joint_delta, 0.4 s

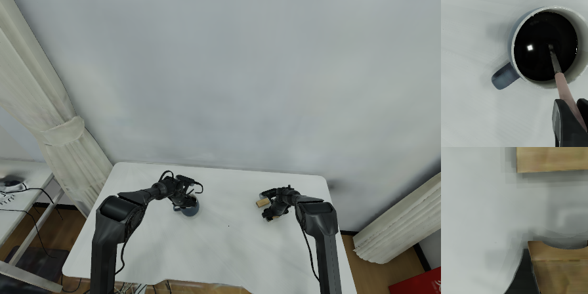R joints 7 148 -90 3 33 -22, 442 -240 16, 5 4 -100, 44 -90 -1, 60. L joints -16 124 -77 4 34 -3, 414 172 131, 18 -6 -98, -32 -95 0, 12. Camera -54 -18 1036, 67 4 -74, 6 -100 0

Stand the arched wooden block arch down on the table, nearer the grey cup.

R500499497504500502484 L504500508503491492533
